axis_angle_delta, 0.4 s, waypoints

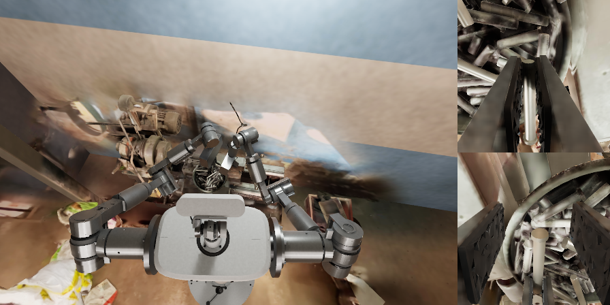R 463 -21 263, 8 17 -98, -92 39 -1, 40. L 488 42 264, -3 -7 -100, 92 -39 0, 7. Camera -126 -36 1414, 51 0 -86, 2 -100 1

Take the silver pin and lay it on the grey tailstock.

right position: 0.6 1.5 0.8; rotation: -0.39 -0.05 0.92 0.2; gripper: 3.8
left position: 0.0 0.1 0.9; rotation: 0.71 0.65 -0.28 0.5; gripper: 0.0
